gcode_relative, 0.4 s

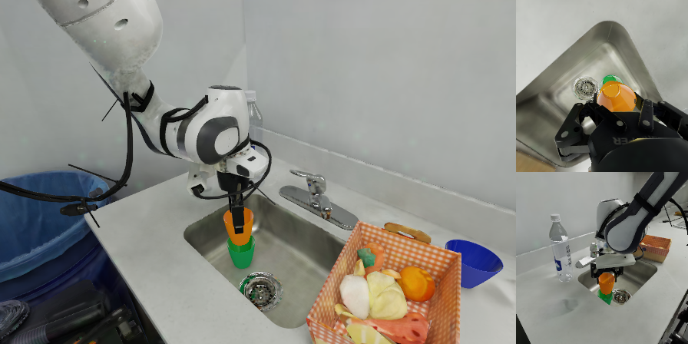R 531 103 156, 0 0 -100, 58 81 0, 78. Camera 193 -345 614, 60 64 -49, 72 -69 -3

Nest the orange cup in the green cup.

G91 G1 X-0.5 Y-0.4 Z-25.1 A0.0 B0.0 C0.0 S38.2
